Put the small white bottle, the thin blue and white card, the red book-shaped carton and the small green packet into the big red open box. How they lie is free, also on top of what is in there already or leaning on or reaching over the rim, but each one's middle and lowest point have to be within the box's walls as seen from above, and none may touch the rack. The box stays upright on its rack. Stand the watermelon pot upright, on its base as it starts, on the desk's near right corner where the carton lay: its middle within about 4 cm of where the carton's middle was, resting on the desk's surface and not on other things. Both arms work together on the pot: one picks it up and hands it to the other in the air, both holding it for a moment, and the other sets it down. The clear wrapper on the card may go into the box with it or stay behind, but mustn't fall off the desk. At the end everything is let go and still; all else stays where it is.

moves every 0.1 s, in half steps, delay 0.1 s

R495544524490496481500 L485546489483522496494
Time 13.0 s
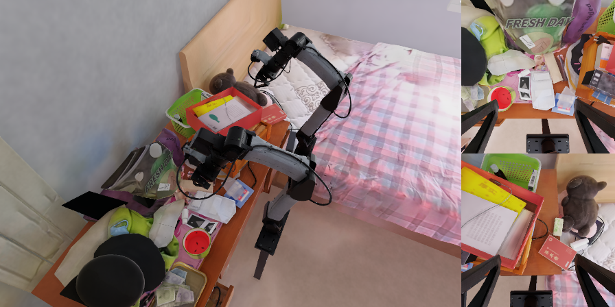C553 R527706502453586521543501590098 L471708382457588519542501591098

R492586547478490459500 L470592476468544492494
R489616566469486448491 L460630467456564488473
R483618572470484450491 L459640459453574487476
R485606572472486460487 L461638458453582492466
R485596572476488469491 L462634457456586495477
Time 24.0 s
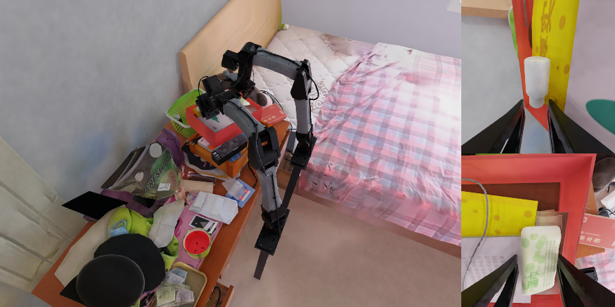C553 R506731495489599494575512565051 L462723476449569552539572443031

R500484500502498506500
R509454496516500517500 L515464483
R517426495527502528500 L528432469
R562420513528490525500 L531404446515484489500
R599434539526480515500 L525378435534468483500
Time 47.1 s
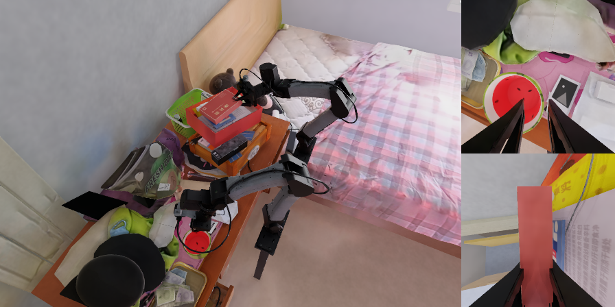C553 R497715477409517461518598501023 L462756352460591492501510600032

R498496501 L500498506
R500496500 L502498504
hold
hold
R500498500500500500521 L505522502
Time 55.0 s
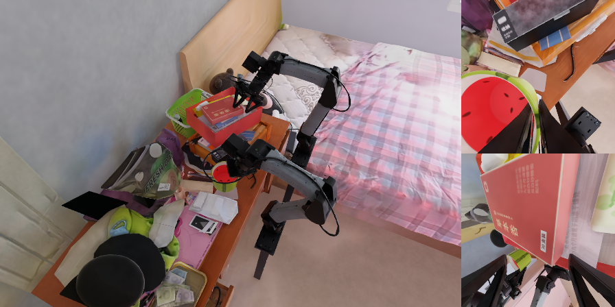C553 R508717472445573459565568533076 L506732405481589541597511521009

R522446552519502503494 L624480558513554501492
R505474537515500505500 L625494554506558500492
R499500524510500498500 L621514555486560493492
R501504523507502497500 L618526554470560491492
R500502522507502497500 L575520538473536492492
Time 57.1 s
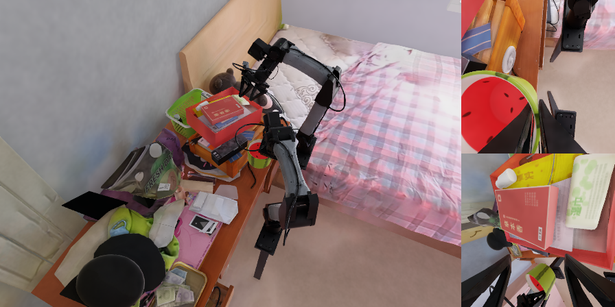C553 R511710478444575466564566540071 L538731420508591540594507466009

R501480456547430530500
R502480447554418536500
R503484445557412537494
R504486442558410539494
R506488441556408539491
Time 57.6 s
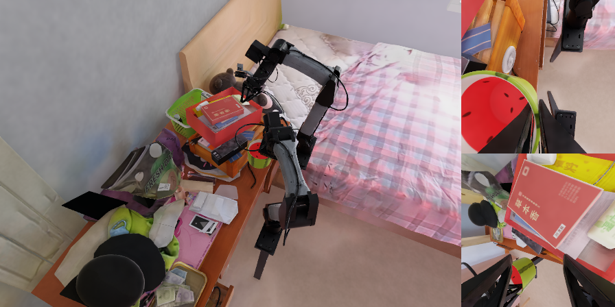C553 R509708469448576461522556580065 L538731420508591540594507466009

R507492440553406538493
R507494434549404540489
R504498431547402539492
R501508421540400533487
R500514413536398528490
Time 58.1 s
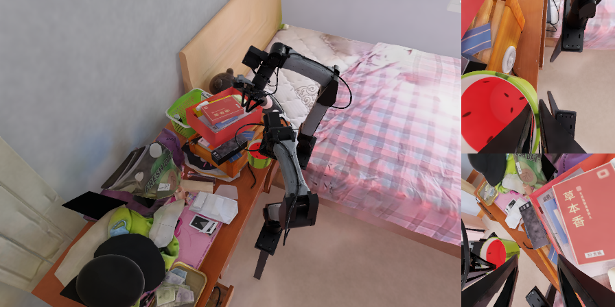C553 R510707455457578454458528586047 L538731420508591540594507466009

R501530393528400514485
R503540377522404501489
R504556377526408495495
R504568386533412497500
R504548431524442501500
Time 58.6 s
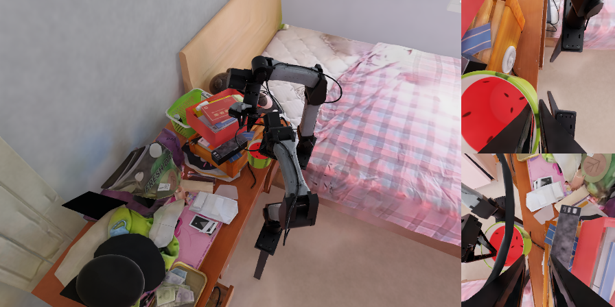C553 R510716430491586449413517546033 L538731420508591540594507466009

R502524473515470505500
R502502499507490506500
R503498501503496503500
R504498498
R506498498
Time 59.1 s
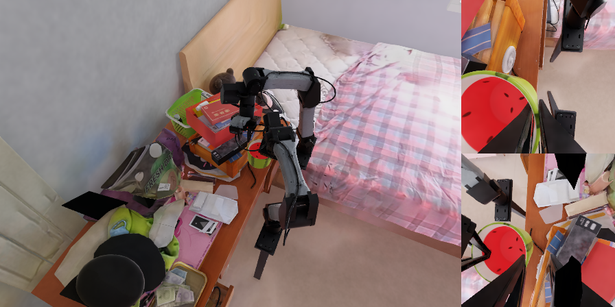C553 R510719426495589454407514535033 L538731420508591540594507466009

R506498498
R503500497
R503500497
hold
hold
hold
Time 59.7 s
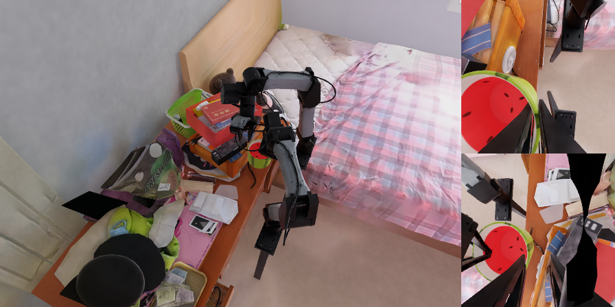C553 R510719426496589454407513535033 L538731420508591540594507466009

hold
R510514493
R521530487502498499500
R526542485503500497500
R524540485506502498500
R516538487506504498500
R512538488506504498500
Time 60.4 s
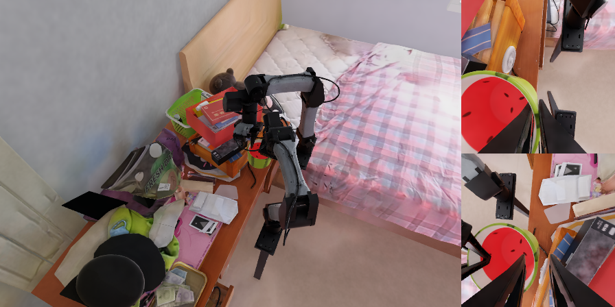C553 R514726422499590456406514532033 L538731420508591540594507466009

R508540488506506498500
R506540489506506498500
R507526495504506498500
R507512501502506499500
R504504505
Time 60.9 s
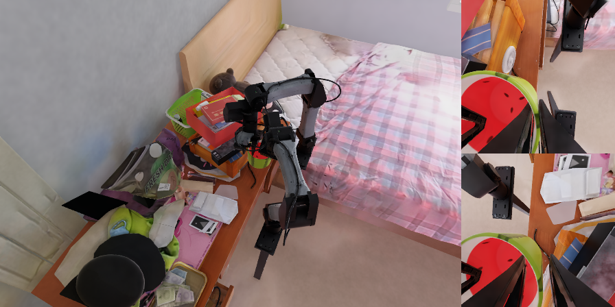C553 R514733420500591459407515532033 L538731420508591540594507466009

R503500503
R503502503501504502468
R503502503501504502468
R503502503500504500490
R502498499499506498491
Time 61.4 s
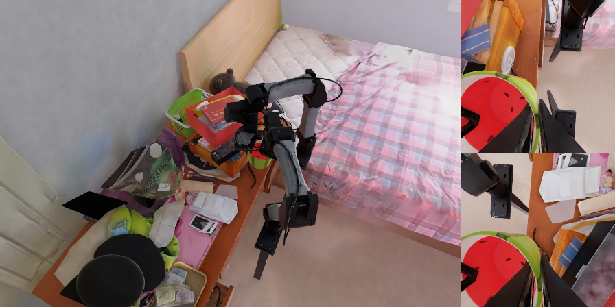C553 R515733420498591459406513532010 L538731420508591540593507464009

R502498499498504496491
R502498499499504498491
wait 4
L498500501500496500522
L498500501500496500522
L499500498500498500516
R501498497499494503491 L502504495
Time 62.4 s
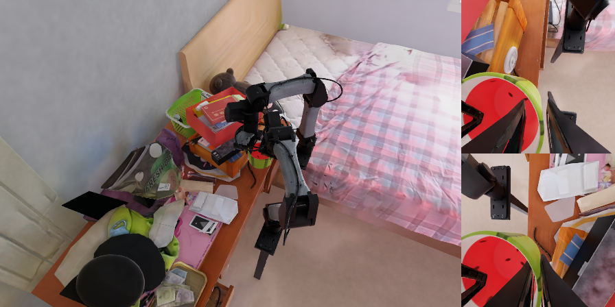C553 R515733421498591460409515538010 L537731420507591541594508468030

R501498497499490503491 L503504497
R501498497499490503491 L505504496
R499498498499492503491 L505504496
R499498498499494503491 L503504497
L502504495
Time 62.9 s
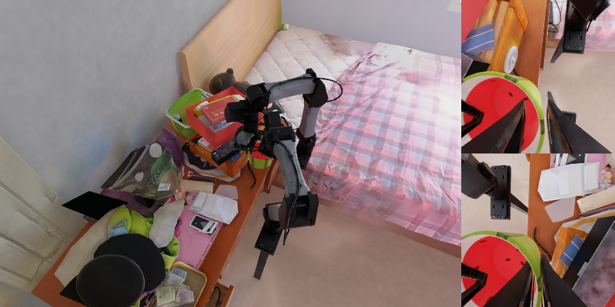C553 R515733420498591460408514536010 L537731420507591541594508468030

L503502497
L500476485
L497452473
R514502544508504503491 L492426471504498498500
R532506591518508507491 L488418472508494499500
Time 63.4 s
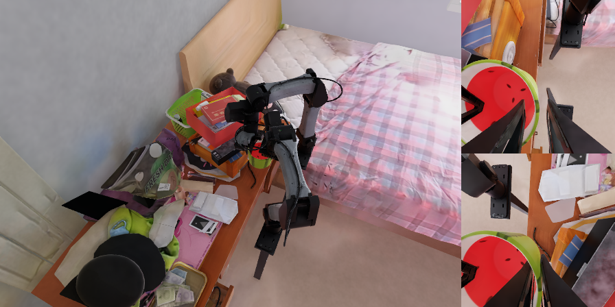C553 R515733421498591460407513534010 L537727416507592538594507466030

R549498627519520509491 L482438467513484495500
R558488643517528510491 L474458463516476491500
R563484638509534511491 L471476458517470489500
R567488632505534511491 L475482461516468487500
R568494625500542511491 L477490460513470486500
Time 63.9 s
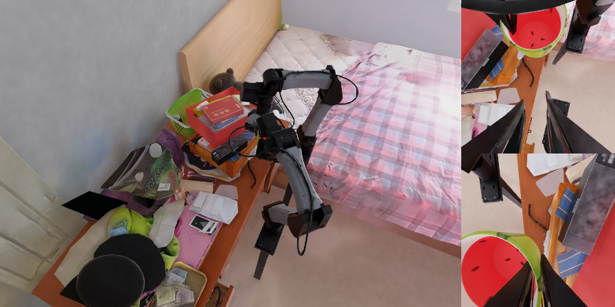C553 R528729447484593466416505553010 L530716406501588548599507487030

R569496618498548510491 L479498461513470484500
R567500608496560506491 L491504478508484488500
R562500602495568504491 L502508495504498490500
R557504604496576500491 L508508503501504491500
R555506609495580498491 L508510503500504494500
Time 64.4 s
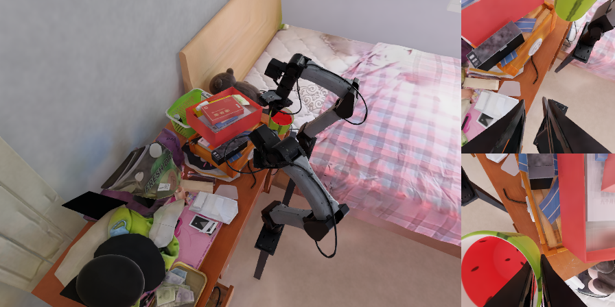C553 R541726470466591477445501583010 L527714401496584554600504501030

R552512617497572493491 L507510501500502494500
R550518624497564488491 L505510502498502494500
R536536626495544483491 L503506501
R523552631493532477491 L503504501
R503574627492522482491
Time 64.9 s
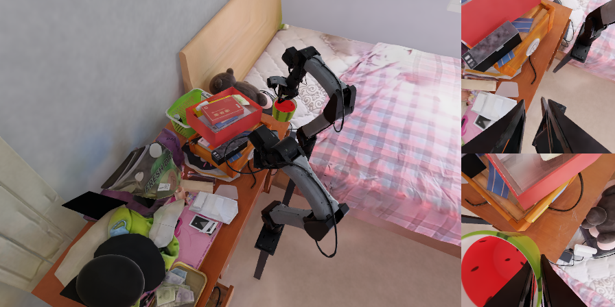C553 R550731496463593490491507599010 L528715401499584554600502500030

R493590618494520485491
R484602596494520492491
R481620579489520494491
R479628569487522499491
R477630564487524505491
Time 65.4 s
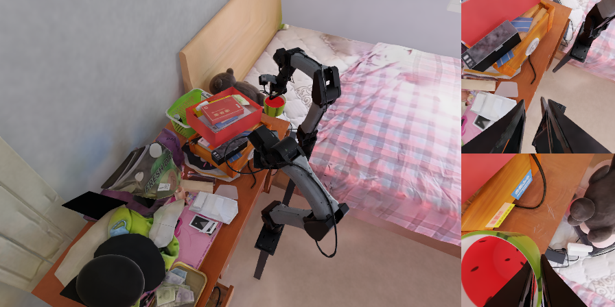C553 R543750519463593494499506600010 L528715401499584554600501500030

R486614539487520505491
R495598515486516504491
R504574500487512501491
R507560497489512500491
R509540496491510499491
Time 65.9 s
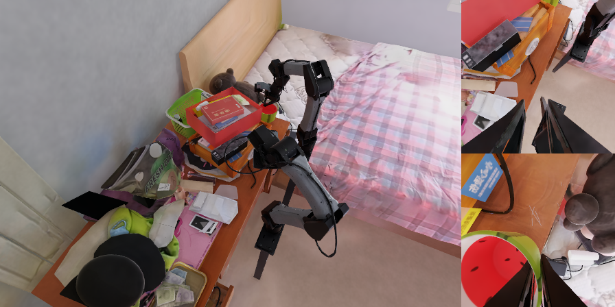C553 R540767525459591495504508600010 L528715401499585553600501500030

R509528496490510498491
R510520498493508499491
R509520501493508499491
R509518501493508499491
R510520498493508499491
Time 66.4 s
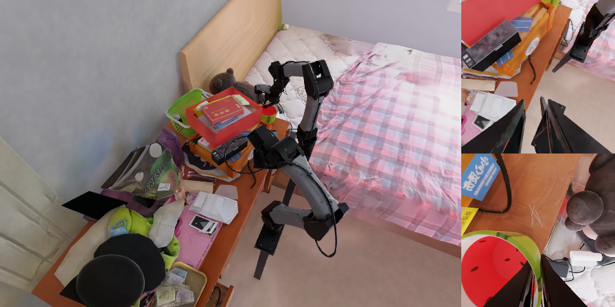C553 R540769525459591494506509599010 L528715401499585553600501500030

R508516499495506498491
R506510498495504498491
R503504501
hold
hold
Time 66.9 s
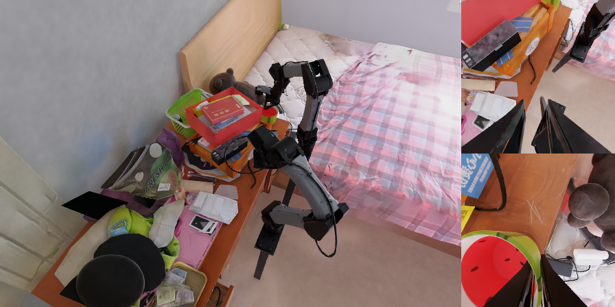C553 R541771524460591492509512599010 L528715401499585553600501500030

hold
hold
R498498501502500499525
R500498500502500499525
R501498502502500499518
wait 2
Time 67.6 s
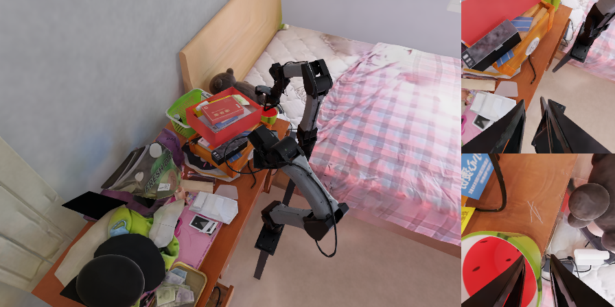C553 R541771524459591492509512599034 L527715401499585553600501500030

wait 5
R512476502
R521454504
R524426511
R522410521510498502500
R516396517510496502500
R513388514508496503500
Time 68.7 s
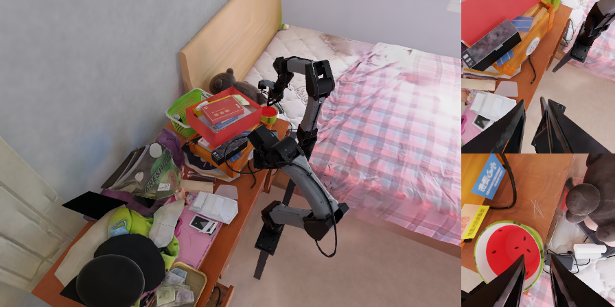C553 R545758524461591491511515598034 L527715401499585553600501500030

R505420513508496503500
R502458514510496502500
R502488504
R503494501
R503494501
